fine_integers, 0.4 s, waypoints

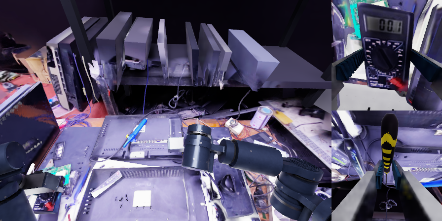R 546 -79 110, 41 3 -91, -5 100 0, 16. L 374 444 100, 21 3 -98, 14 -99 0, 73. Base. Camera 151 -1 719, 73 1 -68, 0 -100 -1
54561,-7865,10955,-732,27191,227,1596,37415,44434,10040,-31035,-2154,-3248,7296,0,0,0

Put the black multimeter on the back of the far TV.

54527,-7851,10969,-750,27211,202,176,37408,44413,10028,-30986,-2259,-3251,6292,1962,582,0
